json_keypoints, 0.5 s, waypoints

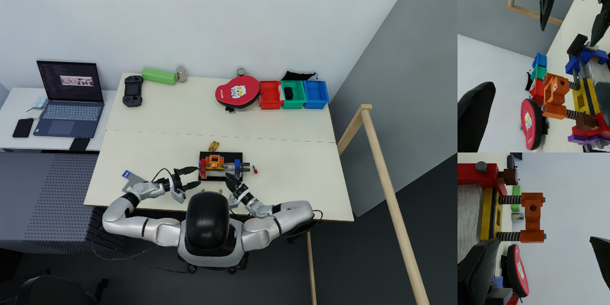R 251 -43 151, 71 71 0, 0 0 100, 75. L 240 78 191, 37 -93 -2, -29 -10 -95, 81. Camera -155 -40 1126, 48 0 -88, 3 -100 2
{"right": {"points": [165.8, -128.2, 151.0, 250.8, -43.4, 103.8, 250.5, -43.3, 198.7]}, "left": {"points": [195.5, 189.4, 193.6, 225.1, 73.0, 143.4, 254.5, 82.7, 239.3]}}

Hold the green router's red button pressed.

{"right": {"points": [162.6, -128.5, 149.0, 246.2, -42.9, 100.6, 246.9, -42.8, 195.9]}, "left": {"points": [161.8, 181.2, 172.5, 187.0, 61.1, 128.8, 247.2, 88.6, 205.7]}}
